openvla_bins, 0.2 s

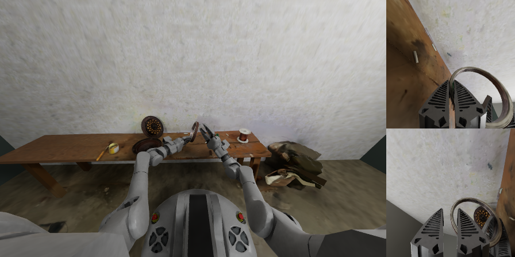R 72 -7 771, -50 -74 45, -35 64 68, 45. L -28 80 863, 58 -23 78, 31 -82 -48, 13. Base. Camera 594, -1 -86 -50

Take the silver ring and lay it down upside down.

128 128 128 128 128 128 96 128 126 128 129 128 127 1 128 128 128
